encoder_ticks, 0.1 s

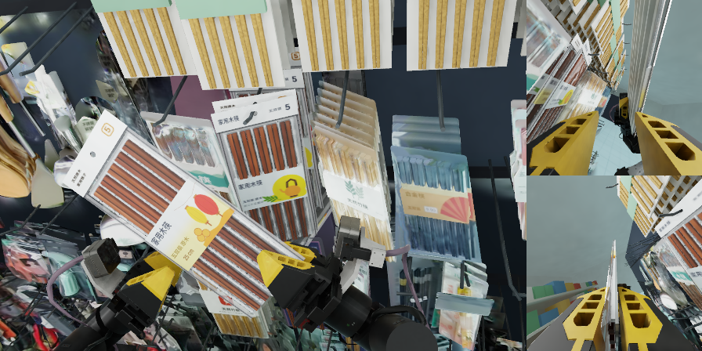R joints 31 35 26 52 -34 59, 127 -44 1241, 21 79 58, 91 6 -42, 9. L joints 0 35 12 85 48 -84, 139 105 1195, 32 -74 59, -92 -8 39, 44. Camera -248 -204 1743, 69 26 -67, 19 -96 -18
2402,2441,2349,2639,1657,2721,9,2048,2446,2190,3010,2592,1096,44

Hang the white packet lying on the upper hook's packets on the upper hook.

2380,2463,2332,2665,1661,2706,0,2005,2424,2167,3006,2544,1082,45
